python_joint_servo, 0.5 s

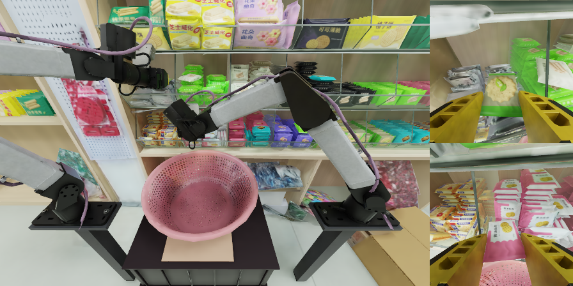R joints 70 135 105 -12 53 39, 320 101 125, 90 15 -40, 14 -99 -5, 51. L joints -39 68 58 -7 -27 -9, 345 216 316, 95 -18 -27, -18 -98 0, 53. Camera -251 -1 428, 83 0 -55, 0 -100 0
right.servo_j([1.224, 2.362, 1.840, -0.207, 0.928, 0.676])
right.gripper.move(0.051)
left.servo_j([-0.684, 1.192, 1.004, -0.128, -0.479, -0.154])
left.gripper.move(0.053)

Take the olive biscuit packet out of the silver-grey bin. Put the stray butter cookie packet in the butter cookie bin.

right.servo_j([1.210, 2.390, 1.873, -0.273, 0.900, 0.688])
right.gripper.move(0.066)
left.gripper.move(0.050)
